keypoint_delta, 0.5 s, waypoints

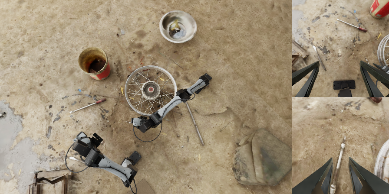R -78 1428 154, -70 72 4, 5 -1 100, 40. L -350 1153 13, -35 87 35, 69 -2 72, 98. Camera 1465, 0 97 25, 100 0 0

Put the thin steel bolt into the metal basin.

R507507495493494506494495497 L500500500
